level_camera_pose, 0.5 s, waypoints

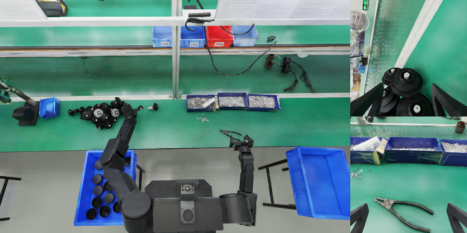R 443 1177 360, -2 35 94, 100 -2 3, 99. L -330 1233 599, -28 50 82, 40 84 -37, 61. Camera 1302, 1 92 39, 100 -1 0
R611794340498535594600498503099 L418808400472550582540584463061

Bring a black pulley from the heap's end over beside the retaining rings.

L416810403472550582539584462053
